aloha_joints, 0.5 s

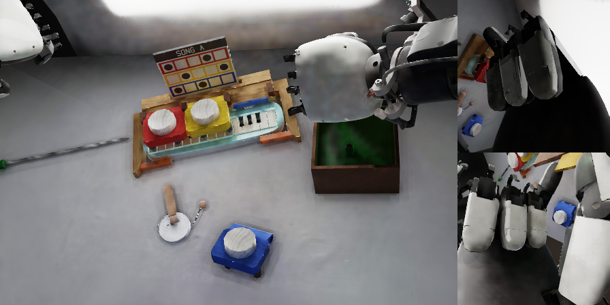R joints -19 -51 72 85 -49 144, 501 -150 187, 26 1 -97, 7 -100 1, 19, tips 39 95 67, 42 49 74, 22 76 5, 36 77 -8, 48 76 -26. L joints 9 -46 80 135 -25 -32, 535 364 191, 0 -1 -100, 84 -55 0, 53, tips 36 -106 67, 36 -27 70, 23 -70 6, 37 -68 -8, 51 -65 -21. Camera 6 -211 719, 56 29 -77, 20 -96 -22
[0.161, -0.809, 1.394, 2.353, -0.442, -0.553, 0.54, 0.036, -0.106, 0.067, 0.036, -0.027, 0.070, 0.023, -0.070, 0.006, 0.037, -0.068, -0.008, 0.051, -0.065, -0.021, -0.334, -0.882, 1.264, 1.481, -0.847, 2.509, 0.20, 0.039, 0.095, 0.067, 0.042, 0.049, 0.074, 0.022, 0.076, 0.005, 0.036, 0.077, -0.008, 0.048, 0.076, -0.026]

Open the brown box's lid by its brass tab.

[0.161, -0.809, 1.394, 2.353, -0.442, -0.552, 0.61, 0.036, -0.106, 0.067, 0.036, -0.028, 0.070, 0.023, -0.070, 0.006, 0.037, -0.068, -0.008, 0.051, -0.065, -0.021, -0.200, -1.055, 1.541, 1.380, -0.935, 2.535, 0.13, 0.040, 0.094, 0.067, 0.042, 0.050, 0.074, 0.022, 0.076, 0.005, 0.036, 0.077, -0.008, 0.048, 0.076, -0.026]
